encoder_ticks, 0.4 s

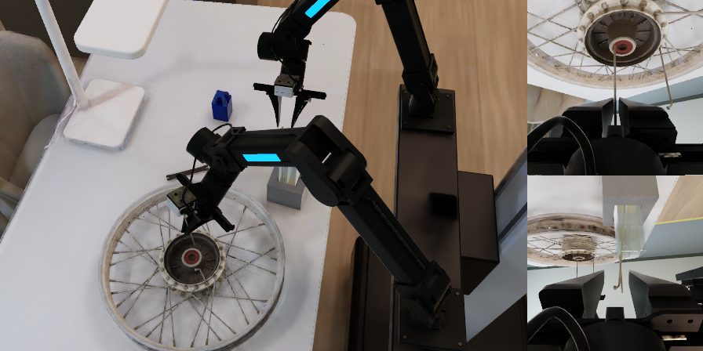R joints -10 116 60 -42 -52 -98, 312 -167 204, 3 80 -59, -99 9 7, 26. L joints -29 138 99 -37 -46 -72, 482 130 188, 46 57 -69, -76 65 3, 2. Camera 246 607 1218, 8 -52 -85, -99 -15 0
1932,3363,2729,1565,1457,932,26,1720,3621,3171,1627,1528,1224,2

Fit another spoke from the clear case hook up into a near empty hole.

1936,3371,2721,1557,1443,939,26,1721,3621,3172,1626,1527,1220,0
